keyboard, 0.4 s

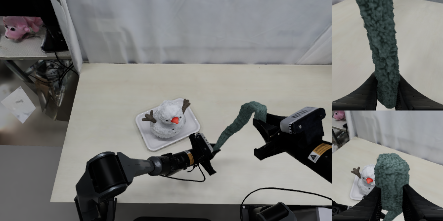R 232 485 228, -42 49 76, 87 0 48, 21. L 188 825 268, 82 42 39, 42 1 -91, 16. Camera 958, 0 88 47, 100 0 0

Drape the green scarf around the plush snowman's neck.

R> a2 f15 w6 k1 l1 x21 L> a18 r35 w1 i2 j3 x16
